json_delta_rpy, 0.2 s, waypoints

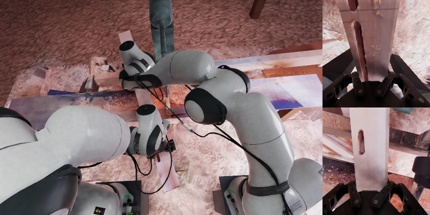R 586 172 24, 1 0 -100, 25 -97 0, 83. L 179 60 26, -29 -8 -95, 26 -97 1, 78. Camera 3 -1 910, 45 6 -89, -4 -100 -9

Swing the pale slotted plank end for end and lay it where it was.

{"right": {"position": {"x": 2.1, "y": 0.4, "z": 50.0}, "rotation": {"roll": -0.1, "pitch": 0.1, "yaw": -0.4}, "grip": 0.61}, "left": {"position": {"x": -0.6, "y": 2.1, "z": 62.2}, "rotation": {"roll": 0.2, "pitch": -0.5, "yaw": -0.4}, "grip": 0.62}}
